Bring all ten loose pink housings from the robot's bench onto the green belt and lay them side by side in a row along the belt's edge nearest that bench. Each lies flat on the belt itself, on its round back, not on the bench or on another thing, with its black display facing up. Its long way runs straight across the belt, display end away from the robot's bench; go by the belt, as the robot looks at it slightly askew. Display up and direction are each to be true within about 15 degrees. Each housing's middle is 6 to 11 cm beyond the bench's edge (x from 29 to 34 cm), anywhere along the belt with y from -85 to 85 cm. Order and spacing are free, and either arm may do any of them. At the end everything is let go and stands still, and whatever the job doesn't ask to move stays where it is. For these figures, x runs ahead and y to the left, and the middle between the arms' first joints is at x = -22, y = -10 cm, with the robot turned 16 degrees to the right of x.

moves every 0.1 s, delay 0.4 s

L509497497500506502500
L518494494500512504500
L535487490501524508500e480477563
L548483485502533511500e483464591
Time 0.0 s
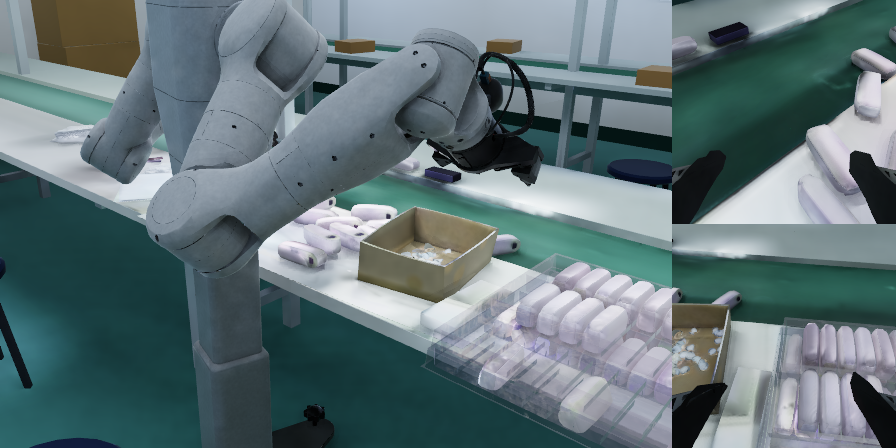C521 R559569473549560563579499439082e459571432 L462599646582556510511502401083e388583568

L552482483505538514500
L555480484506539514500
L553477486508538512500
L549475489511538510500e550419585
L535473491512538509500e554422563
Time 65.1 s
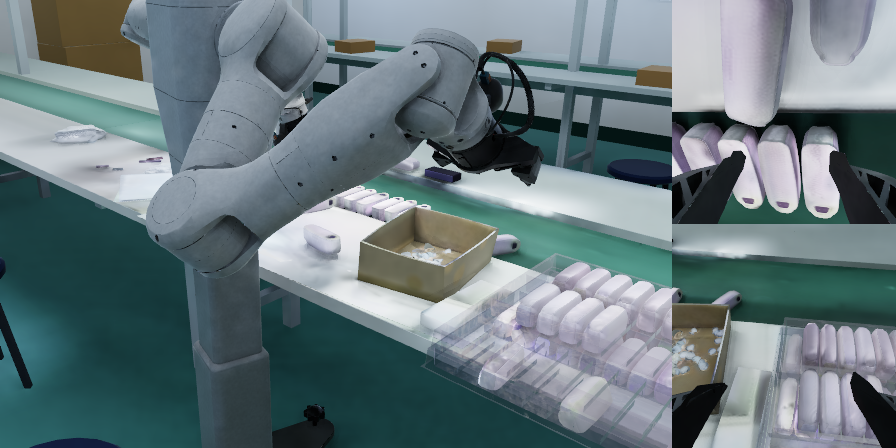C521 R559569473549560563579499439082e459571432 L488622644535593511438514577058e397526633

L495510466511506512500
L497505485506504506500
L501503493501503501500
L499501498
L499501498
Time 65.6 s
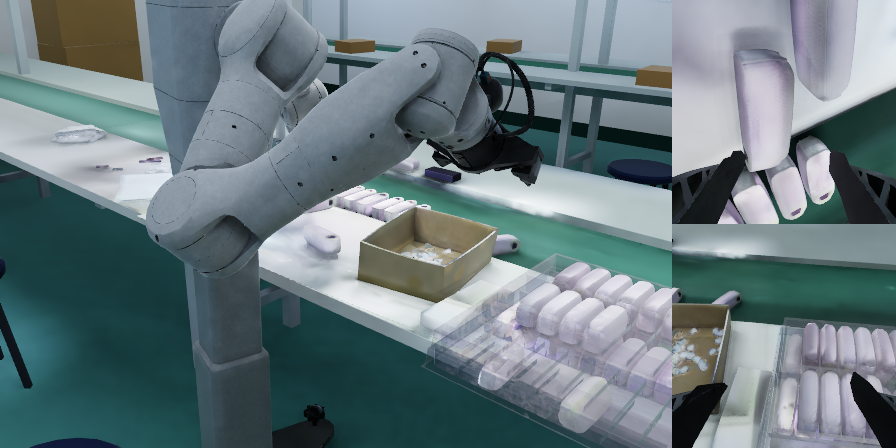C521 R559569473549560563579499439082e459571432 L484622629507585553450457575058e429525641

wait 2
L500510503
L501519507
L500524511
L500525511500499501500e513503498
L499518509500499501489e514499498
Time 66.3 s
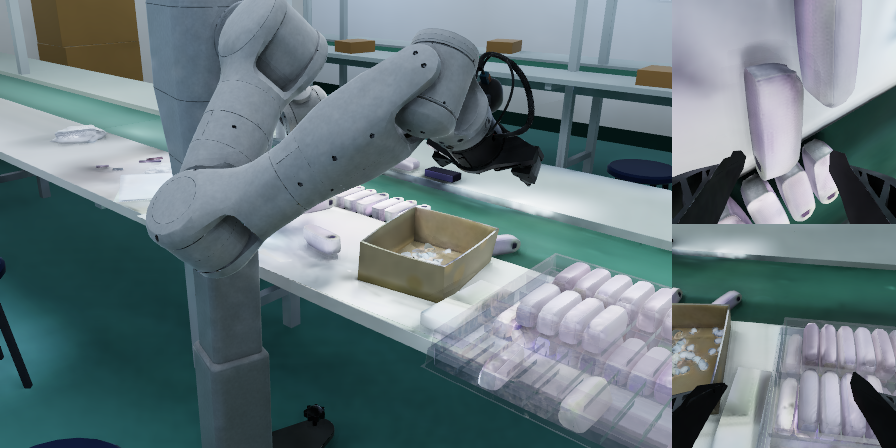C521 R559569473549560563579499439082e459571432 L484624627506583555454453575058e437526640

L501510507501500501489
L502504504501500500475
L501501501500500500480
L500501499500500500486
L500501499500500500486
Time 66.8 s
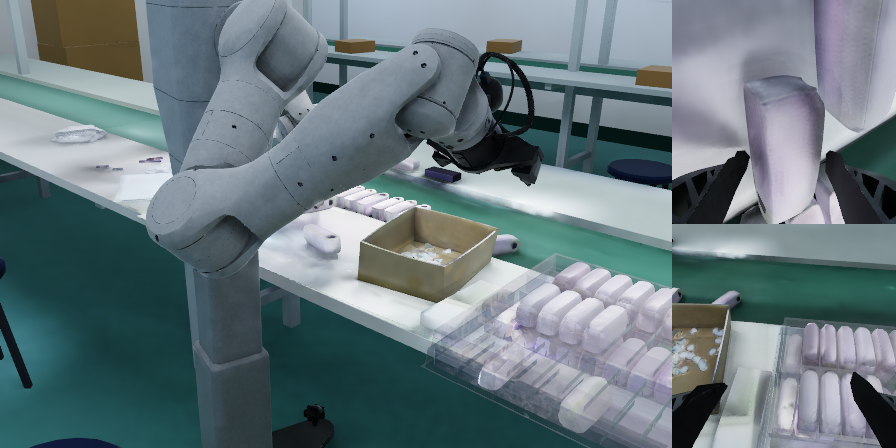C521 R559569473549560563579499439082e459571432 L484634631505583555453453575051e441528640

L500501499500501500486
L500492499
L500482499
L501475502
L503474502e494480501
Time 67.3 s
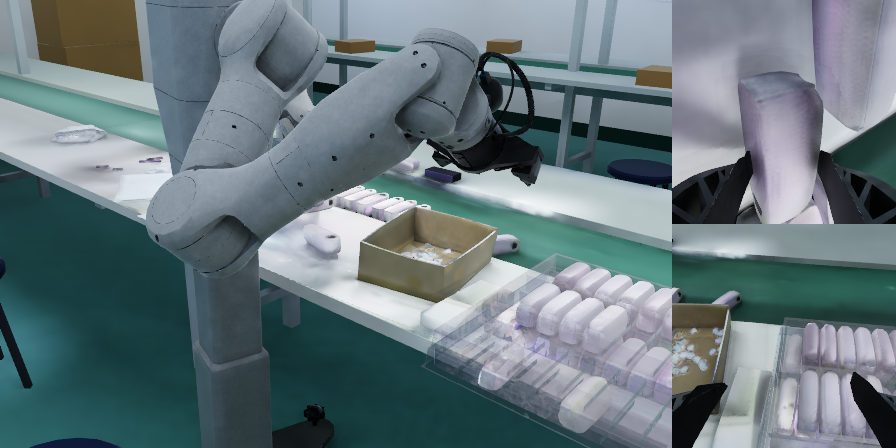C521 R559569473549560563579499439082e459571432 L484634632505583556453452574043e441528639

L503484502e499485500
L504493502
L501498501
hold
hold
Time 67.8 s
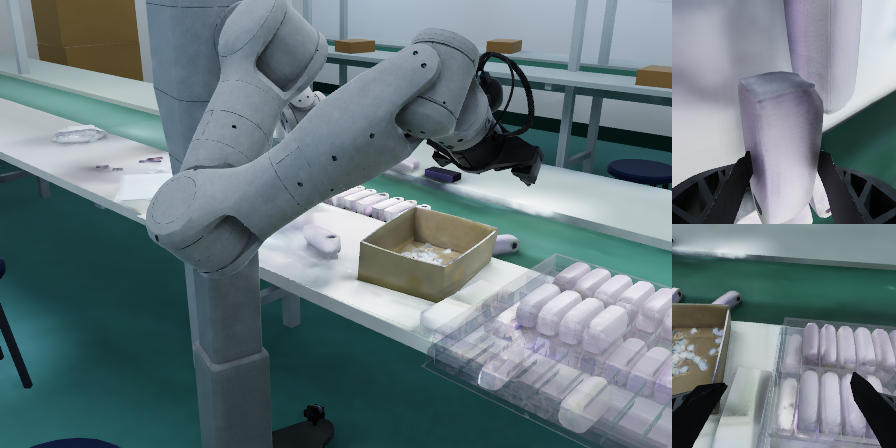C521 R559569473549560563579499439082e459571432 L484626631505583555454453575043e438523640

L501496507495499497490
L502492513491498494490
L503489527484494488490
L505490533476493483490
L504490541474490480490
L504492541473489478490
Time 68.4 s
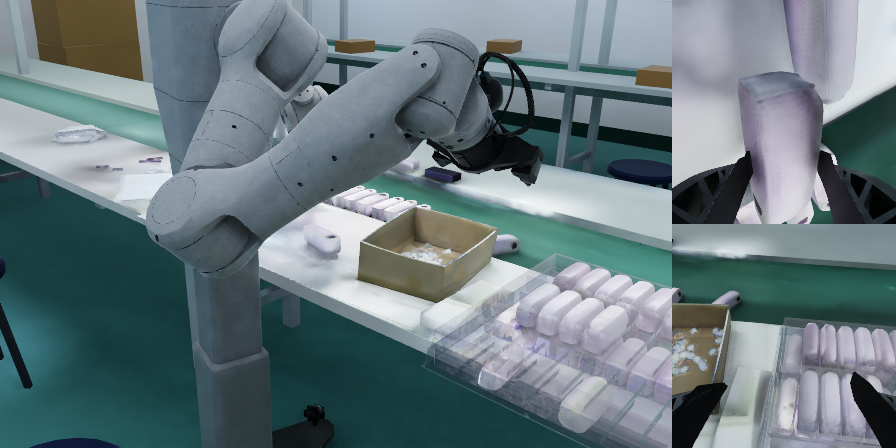C521 R559569473549560563579499439082e459571432 L485625632508586551453458578043e432521640

L503495540473489478490
L502497540473490478490
L502500539474491478490
L500504537476492480490
L497506525486495489490
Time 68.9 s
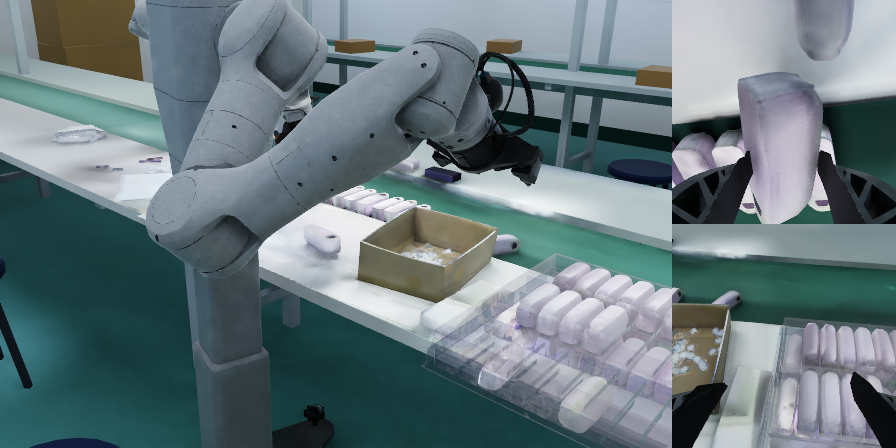C521 R559569473549560563579499439082e459571432 L488622646535593509441514580043e397525634

L496514521488496490490
L501510514489497490490
L493522520488497492490e543514513
L500514514489498490490e537520509
L493538508493499496490
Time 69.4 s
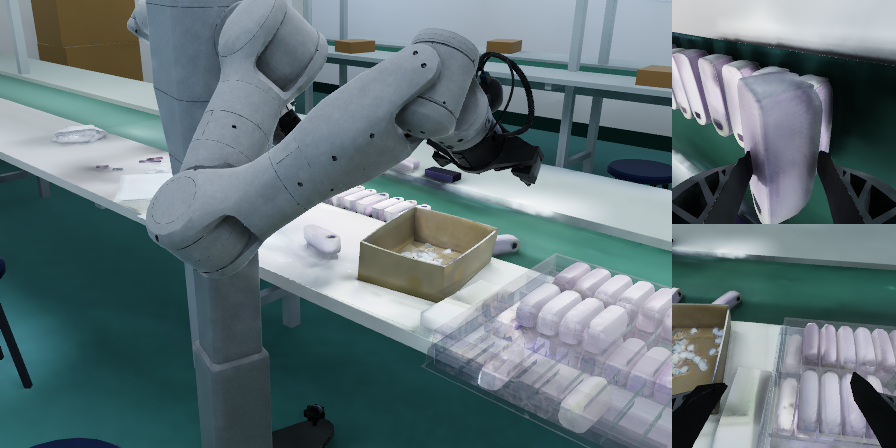C521 R559569473549560563579499439082e459571432 L493620661570568479450568553043e401526635

L496548506493499496490
L495543500496501500490
L494531494499501503490
L497511498
L499503500
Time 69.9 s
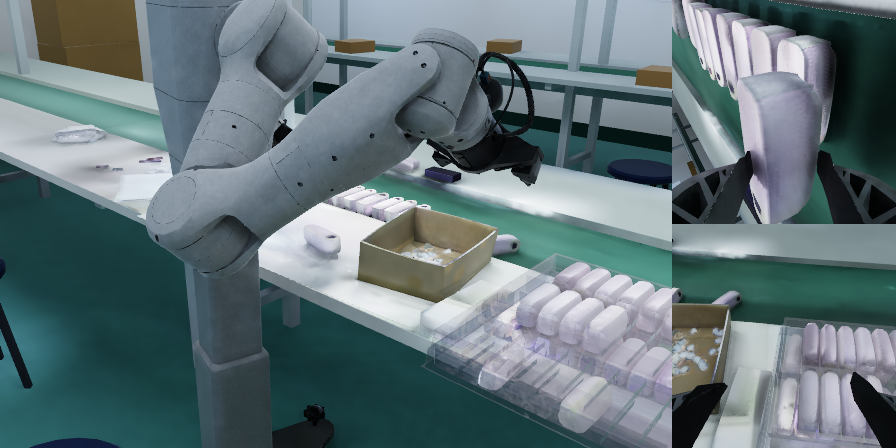C521 R559569473549560563579499439082e459571432 L493627670581552473460583540043e417532639

L500499501500500500514
L500497501500500500510
L500498501500500500506
hold
hold
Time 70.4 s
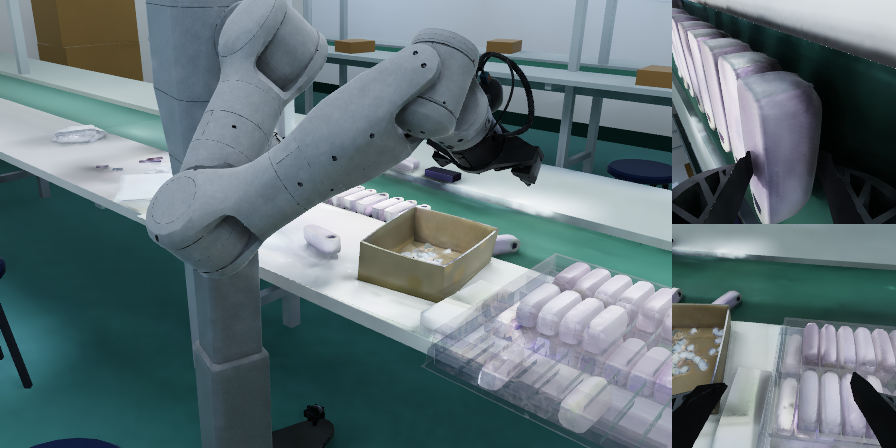C521 R559569473549560563579499439082e459571432 L491637669580553471459583539044e426543638

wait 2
L495492504
L490484508
L485467501505502506500
L481455490509504513500
L489453478515505517500
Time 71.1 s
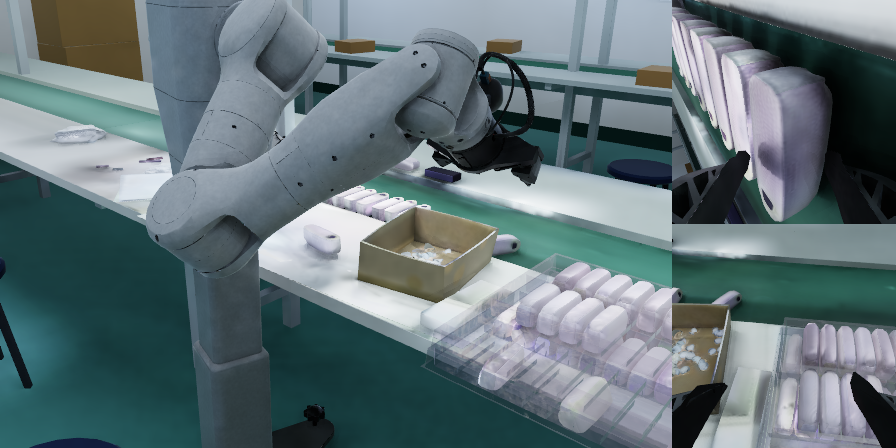C521 R559569473549560563579499439082e459571432 L491636669580553471459583539052e423541638

L493466466521507522500
L494476456523509527500e439507470
L489482452526510533500e465507481
L481486447528510539500e489500494
L474489441530511544500e515494508
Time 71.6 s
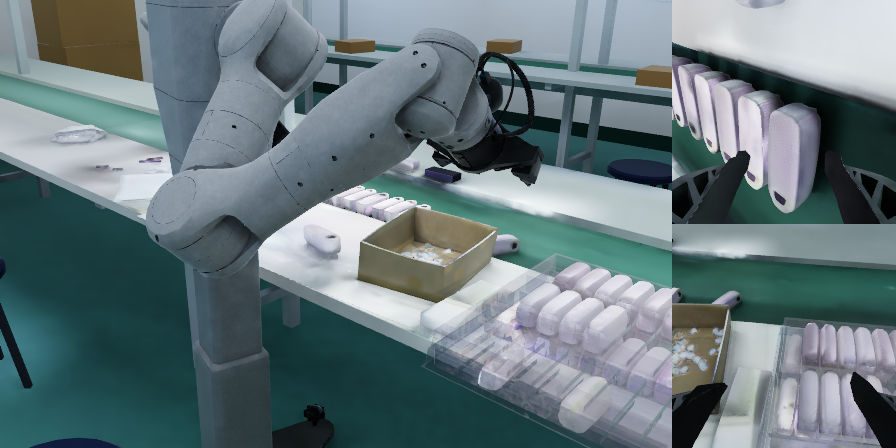C521 R559569473549560563579499439082e459571432 L479627664561575474442564551052e403525636

L469491437531510548500
L465492431531509551500e574488530
L467491438526507545500e581489528
L468490447521506537500e579491521
L479493465512506522500e552495511
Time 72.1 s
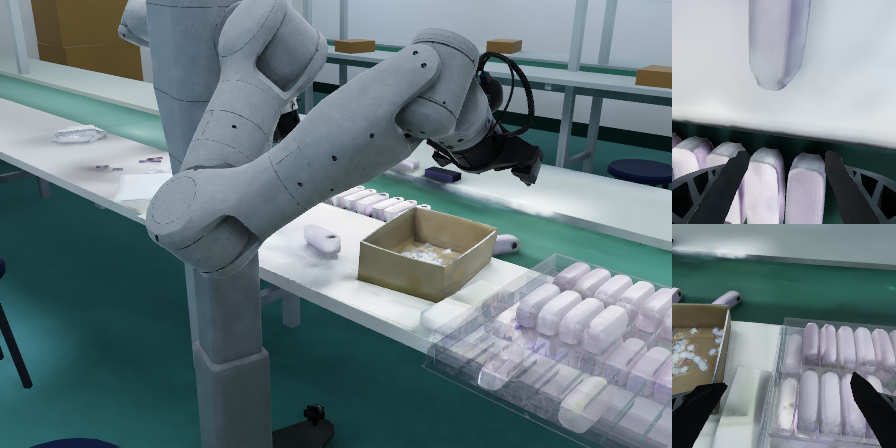C521 R559569473549560563579499439082e459571432 L476624647519598500428514569052e397525633

L497499486502505506500
hold
hold
hold
hold
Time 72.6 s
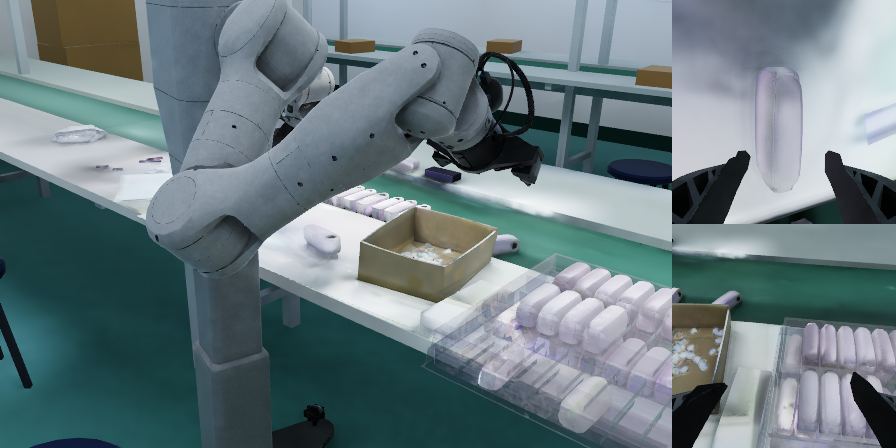C521 R559569473549560563579499439082e459571432 L467622630477594525437466570052e418522640

L498510502
L497520504
L494526504
L493527505
L494520503500500501493
L496513502500500501493
L499506501500500500475
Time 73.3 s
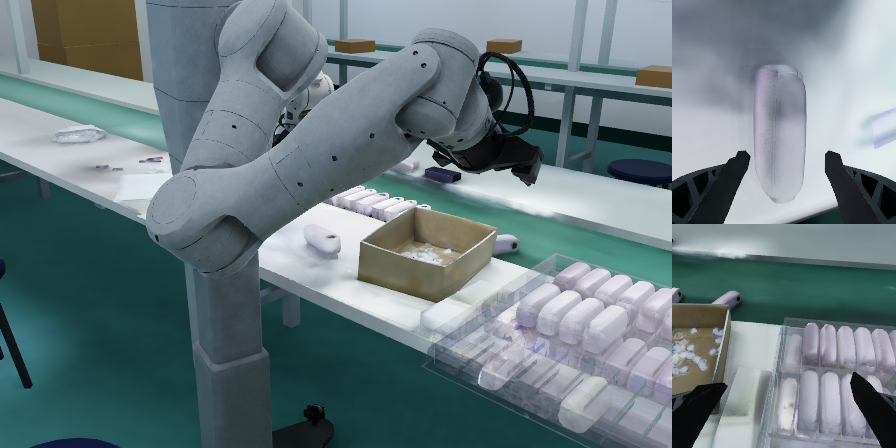C521 R559569473549560563579499439082e459571432 L467627631478594526437466570052e420523640

L499502500500500500478
L500501500500500500488
L500500500500500500488
L500500500500500500488
L500491500
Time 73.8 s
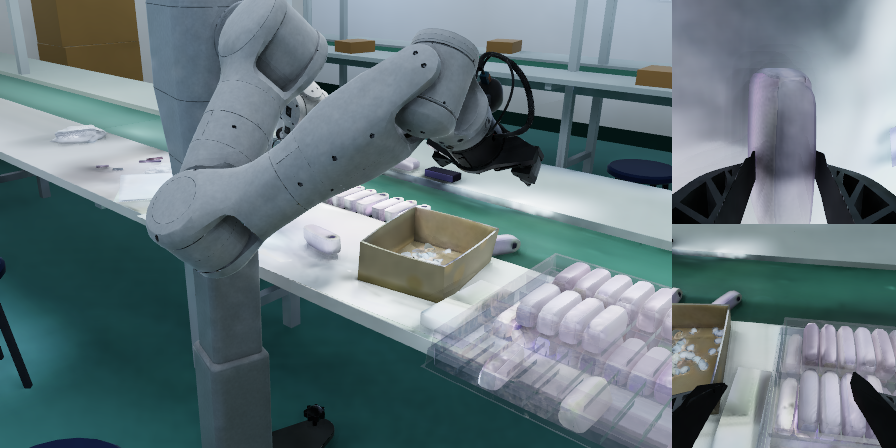C521 R559569473549560563579499439082e459571432 L465634633477594526437465570037e422525641

L500481500
L502476500
L503475501
L503485501
L503494501
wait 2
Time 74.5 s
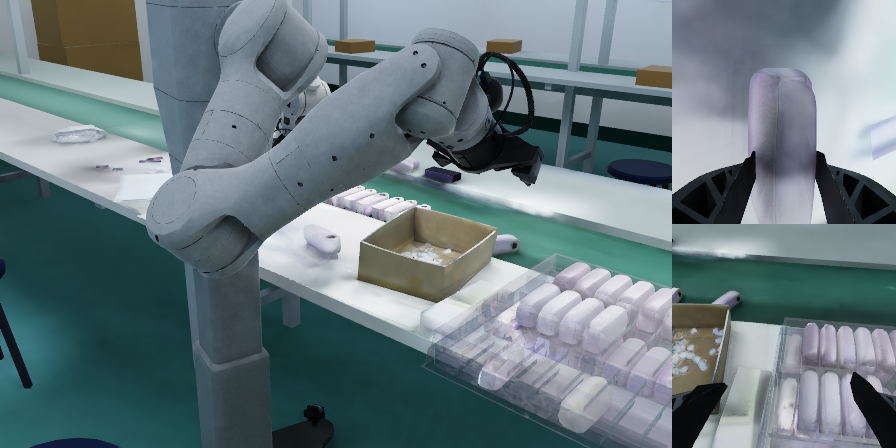C521 R559569473549560563579499439082e459571432 L464627633476594526438465570037e419524640

hold
L507495498496500496490
L513492496491500492490
L518492496484499484490
L520492496478498479490
L517494499475496477490
L517496500474496475490
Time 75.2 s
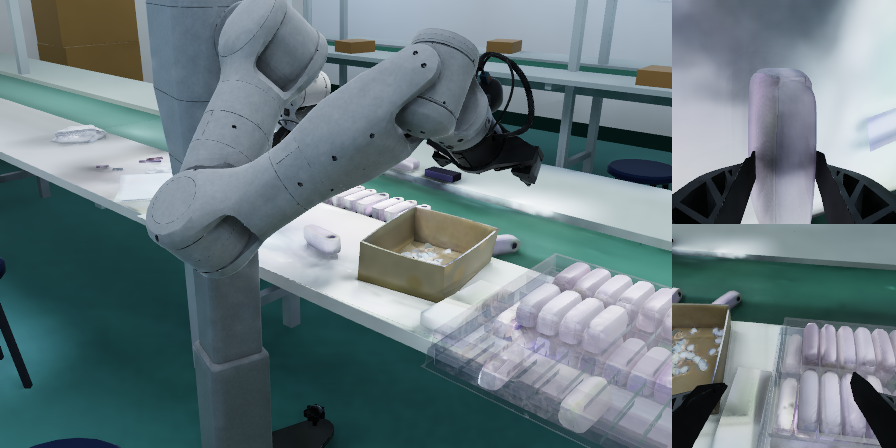C521 R559569473549560563579499439082e459571432 L466624632480596521437471572037e413523639

L513498500474496476490
L511501500474496477490
L511505498473497476490
L512508497471498475490
L512523496475499478490e544505520
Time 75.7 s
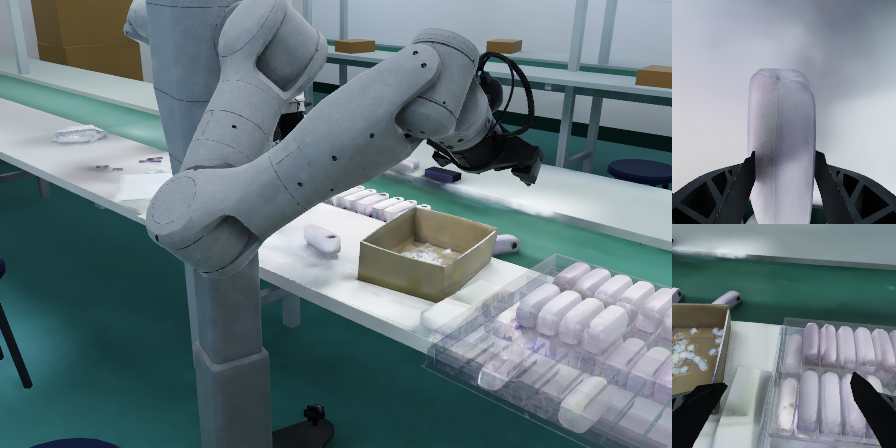C521 R559569473549560563579499439082e459571432 L479621627525593473438537569037e395525633

L511537496479500481490e561514524
L502539493486502490490e551517517
L493534491494503499490e533516509
L495518495
L499504499
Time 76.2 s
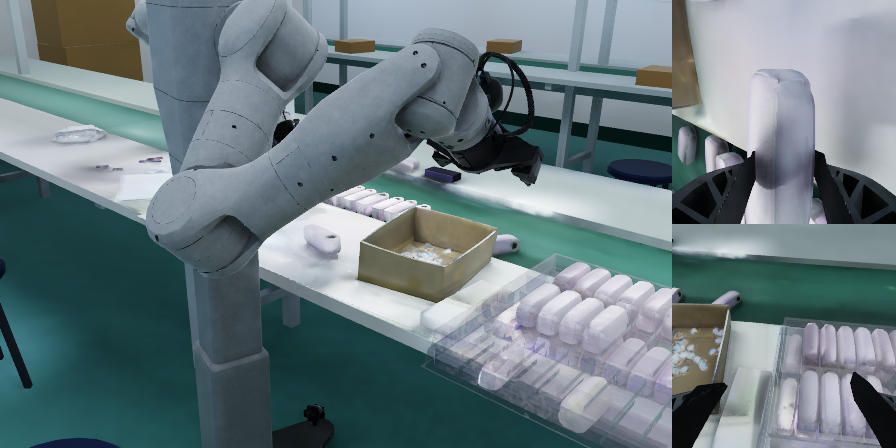C521 R559569473549560563579499439082e459571432 L487623627555565448455576547037e398526634

L500499500499500500514
L499497500499500500512
L499499500500500500508
hold
hold
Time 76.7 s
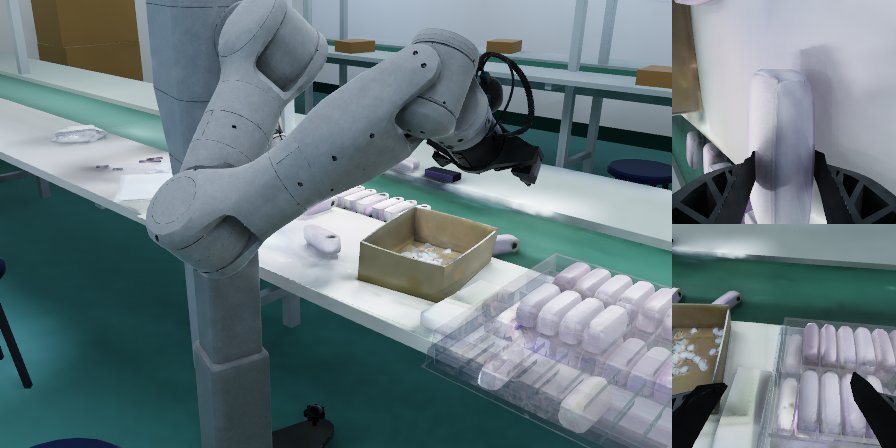C521 R559569473549560563579499439082e459571432 L486632625557557441460582541038e410531638

hold
L493494507
L487489514
L491478510512496507500
L496470500523493514500
L507467491531493515511e438491470
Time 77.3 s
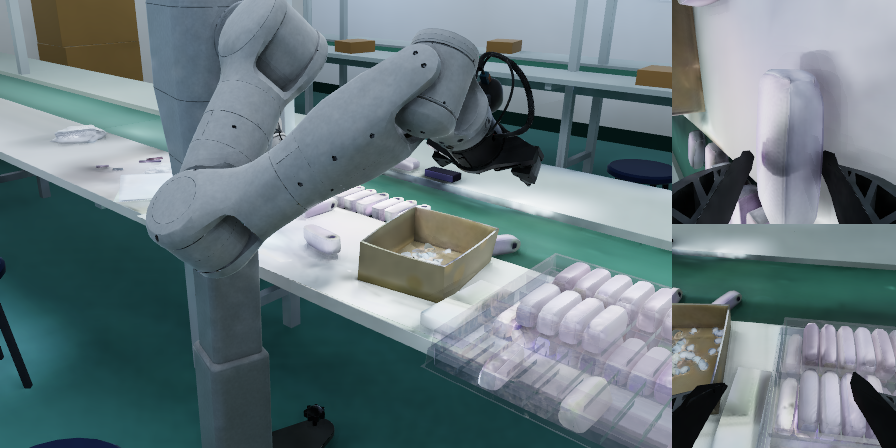C521 R559569473549560563579499439082e459571432 L485632626557557441460582541048e408530638

L509476489537493518511e461496479
L507484486543494522506e488497493
L504488484547495525500e518499510
L500492480549496527500
L498494475550498528500e590510533
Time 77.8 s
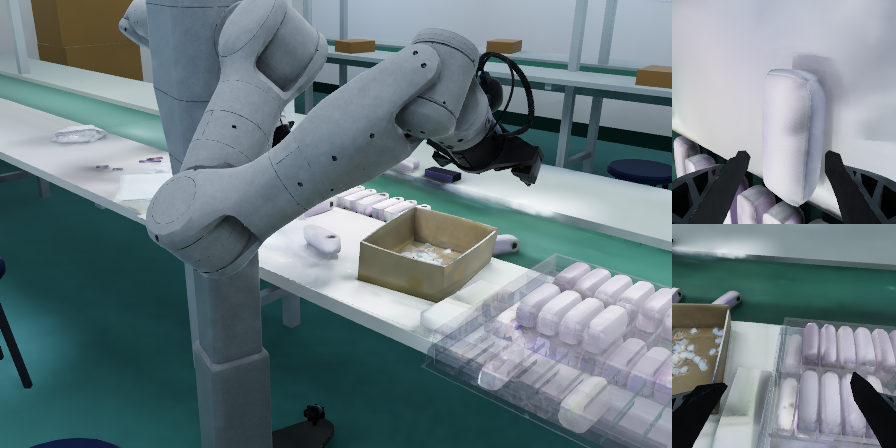C521 R559569473549560563579499439082e459571432 L482626628549579462445561556055e394526632

L498494472549500527500e621517531
L499494471547503527500e650515516
L500496472537505521500e650493498
L504497477525507515500e631475479
L508495495513507507500e568478481
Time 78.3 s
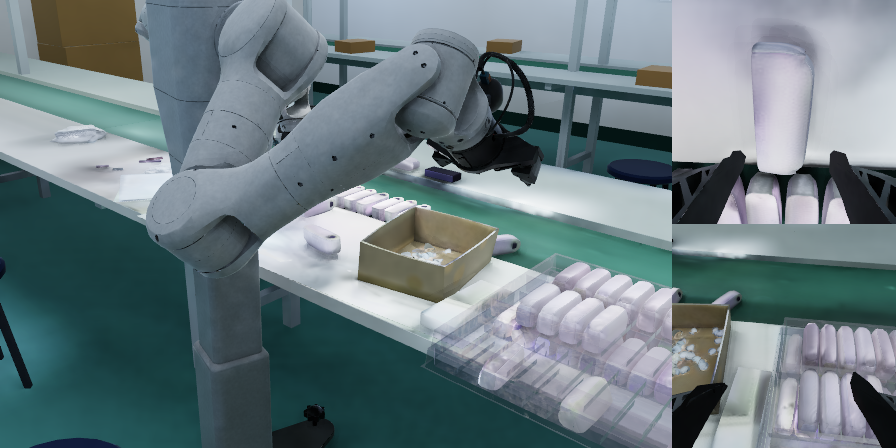C521 R559569473549560563579499439082e459571432 L486625628522595521430500571058e406526635

L509495503505504501500
L502499501
hold
hold
hold
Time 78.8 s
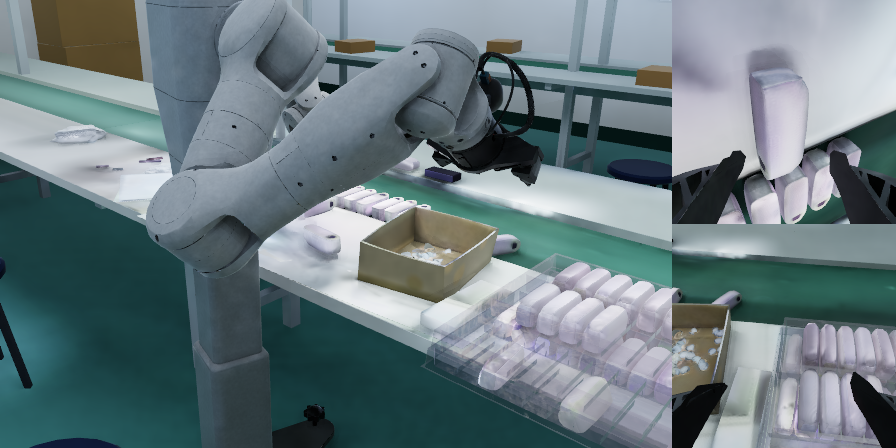C521 R559569473549560563579499439082e459571432 L485623620501580559439453564058e455523636

L500509506
L499518511
L497523513
L497525513e512499495
L497519510500500500489e515494493
L501509509501501500489
L501504504501500500475
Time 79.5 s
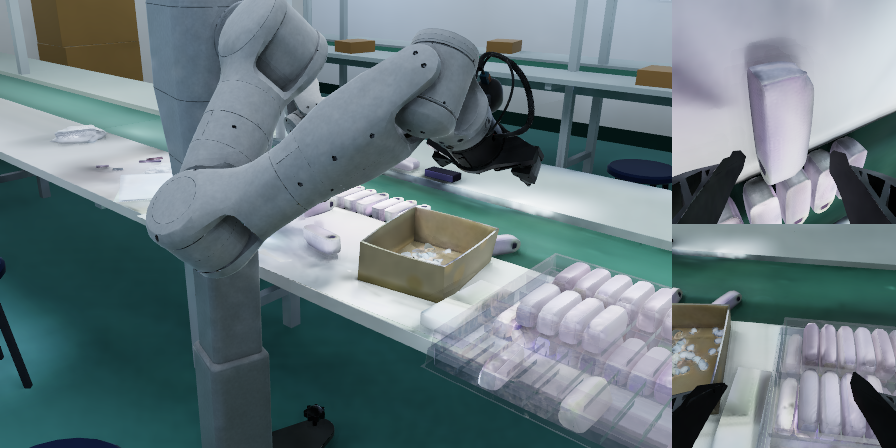C521 R559569473549560563579499439082e459571432 L486628623501580560439453564058e455524635

L500501501500500500480
L500501499500500500486
L500501499500500500486
L500501499500500500486
L500492499
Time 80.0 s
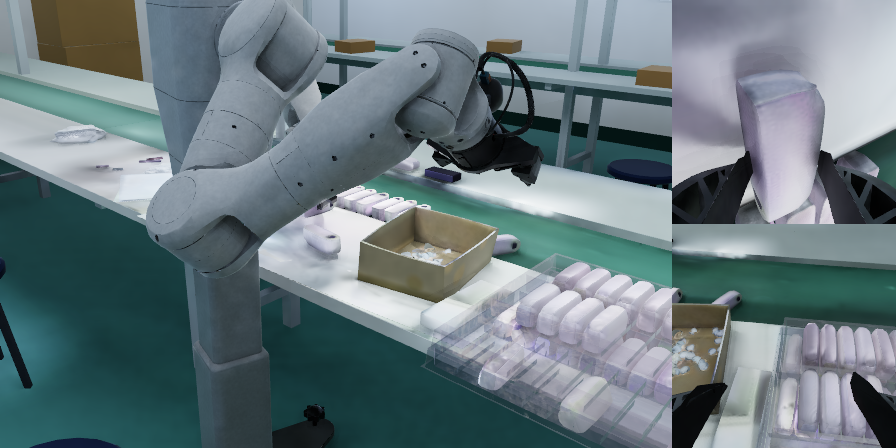C521 R559569473549560563579499439082e459571432 L486634627501580560439453563044e459523634

L500482499
L501476500e501472498
L502475501e503469496
L504482503
L503493502
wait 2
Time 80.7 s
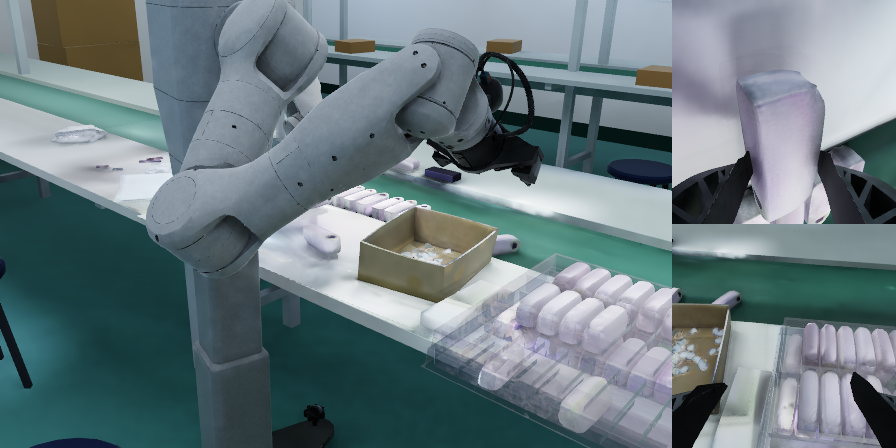C521 R559569473549560563579499439082e459571432 L485628626500580560439453563043e458518634

hold
L500496507496500497490
L499492514492500493490
L498489530485498485490
L498489540479497479490e373493513
L496490548476494475490
L500493549475494473490
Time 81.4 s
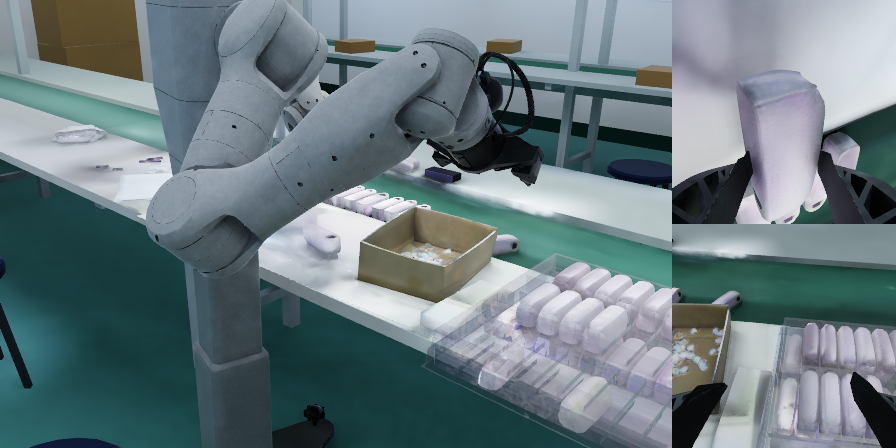C521 R559569473549560563579499439082e459571432 L486625628504582557438458566043e451513634

L506496542474494472490e462478483
L503489543484497479490e487469488
L498488553483496478490e491483492
L497492537490497487490
L494499538488497486490
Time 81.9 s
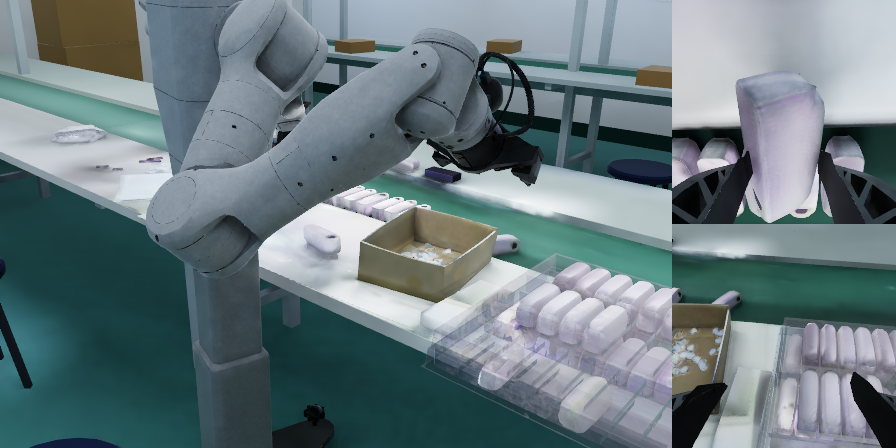C521 R559569473549560563579499439082e459571432 L485624642533592522431508572043e404513636

L499499539478499478490
L495510549479497478490
L497514531487496486490
L501518530484494483490e507597482
L504525525486498484490
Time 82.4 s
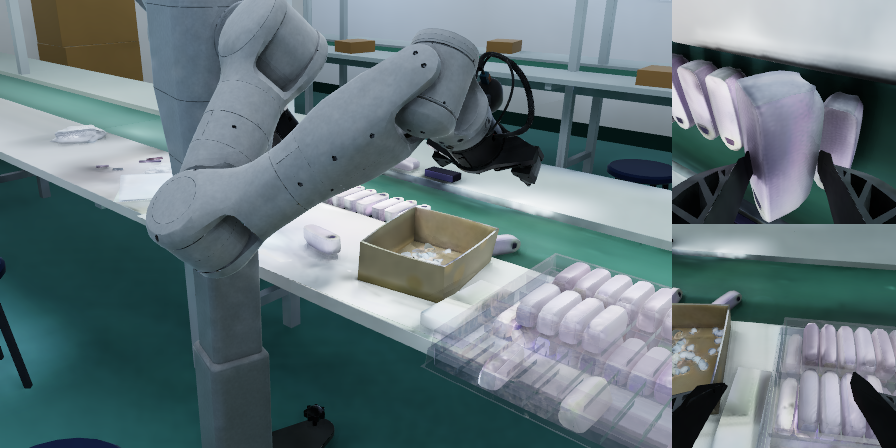C521 R559569473549560563579499439082e459571432 L486620660563577495441553561043e400513633

L508542520489495487490e551575490
L513529507495497493490
L511511506499498496490
L504503504
L502501501
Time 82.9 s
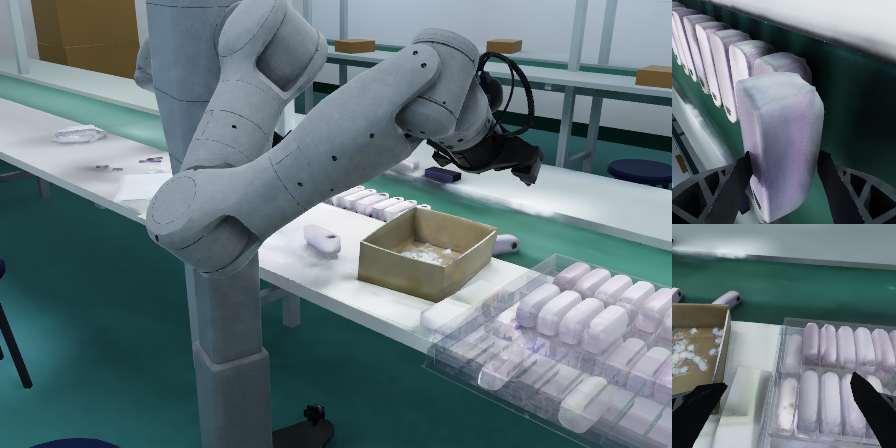C521 R559569473549560563579499439082e459571432 L481632675581555479457580542043e399551629

L501498501501500500514
L499497501501500500510
L498498502500500500506
L498500501
hold
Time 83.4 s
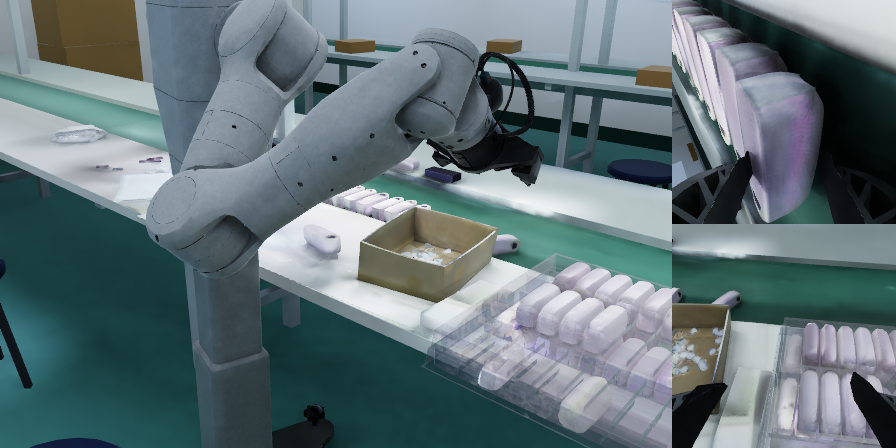C521 R559569473549560563579499439082e459571432 L485637676584550479460583538046e409561628

hold
hold
hold
L495492505
L490484509
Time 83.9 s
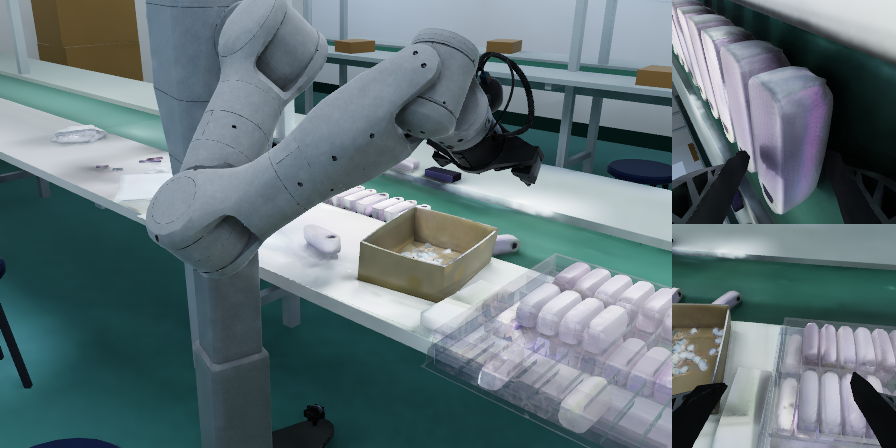C521 R559569473549560563579499439082e459571432 L484636676584550479460583539053e409560628

L489463503503507503500
L490448492506515506500
L496455468508518507500
L501472445507518508500
L500492427505517508500
L499502426505514507500
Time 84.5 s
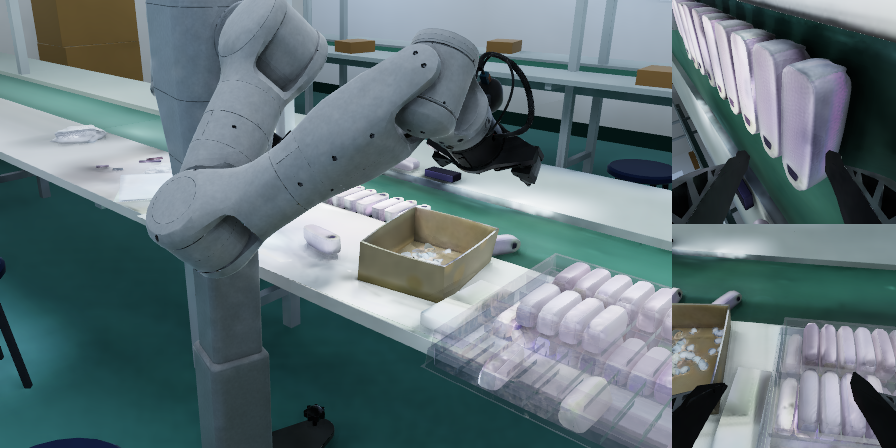C521 R559569473549560563579499439082e459571432 L481626677581553474461582543053e404553630

L497508423505517508500
L498506424506519509500
L503501427510524508500e520464505
L504499428513529507500e522474506
L501502428515533508500
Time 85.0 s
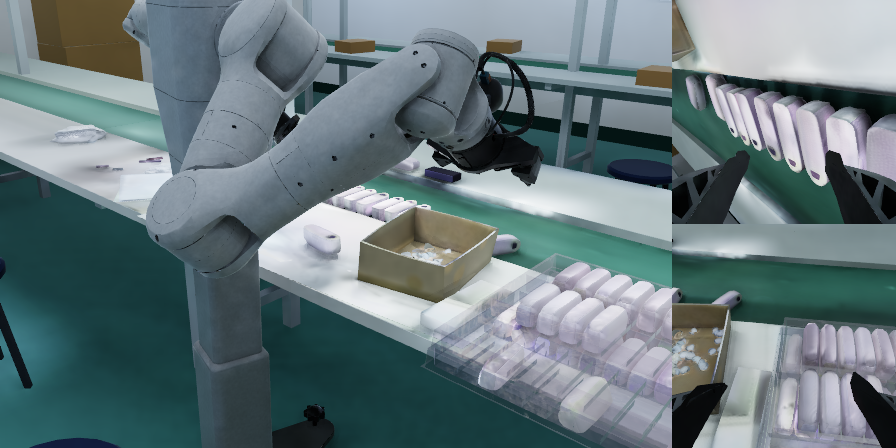C521 R559569473549560563579499439082e459571432 L484615648566564461468571562053e396524633

L503501430516535506500
L506500435518536503500e551477509
L501503437518537503500e569468505
L498503439519538501500
L501503442519537498500
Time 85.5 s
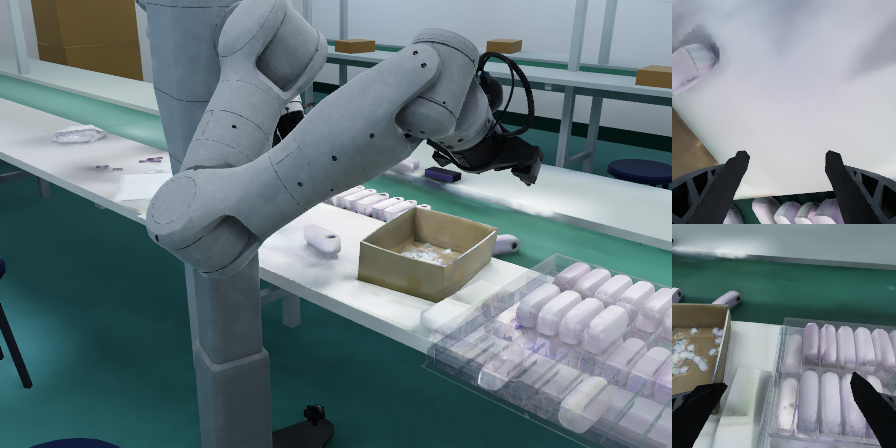C521 R559569473549560563579499439082e459571432 L486616612534582454497550587053e406511635

L500504444517536496500
L500506447516535494500
L499508463512526495500
L497510477507517497500
L498507490503508499500e514507496
